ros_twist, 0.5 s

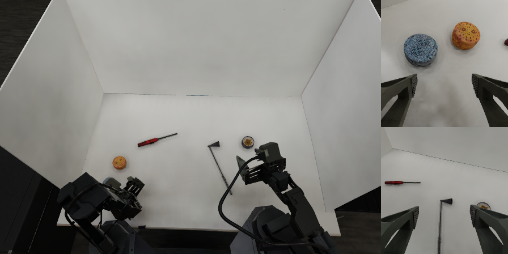R 224 -221 312, 82 27 -50, 28 -96 -6, 69. L 233 280 84, 64 38 -67, 65 -73 20, 69. Camera -104 -4 1067, 52 -3 -85, -9 -100 -2

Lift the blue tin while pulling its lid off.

right_twist: {linear: {x: 0.000, y: 0.000, z: 0.000}, angular: {x: 0.00, y: 0.00, z: 0.00}}
right_gripper: {position: 0.069}
left_twist: {linear: {x: 0.007, y: 0.054, z: -0.054}, angular: {x: 0.56, y: -0.09, z: 0.19}}
left_gripper: {position: 0.069}
